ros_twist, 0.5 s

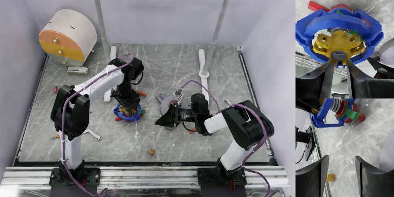R 234 -49 62, 23 93 -28, 52 -36 -77, 49. L 265 80 106, -5 -2 -100, 65 -76 -1, 23. Camera -175 42 954, 51 -4 -86, -1 -100 4

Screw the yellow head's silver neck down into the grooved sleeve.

right_twist: {linear: {x: 0.000, y: 0.000, z: -0.001}, angular: {x: 0.00, y: 0.00, z: 0.00}}
right_gripper: {position: 0.049}
left_twist: {linear: {x: 0.000, y: 0.000, z: 0.000}, angular: {x: 0.00, y: 0.00, z: 0.00}}
left_gripper: {position: 0.000}
